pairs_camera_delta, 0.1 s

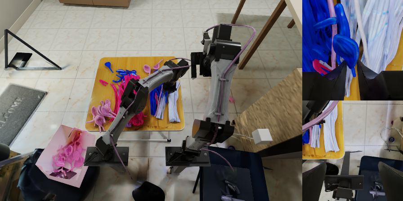R 230 -108 735, 2 1 100, 100 -2 -2, 87. L 95 -52 1020, -8 20 98, 99 11 6, 17. Camera 914, -2 -50 -87

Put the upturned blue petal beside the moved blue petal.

R: position x=+0 y=+0 z=+0 rotation rx=+0.1 ry=+0.0 rz=+0.1 | L: position x=+9 y=-12 z=-34 rotation rx=+0.8 ry=+0.6 rz=-0.5 grip=-1
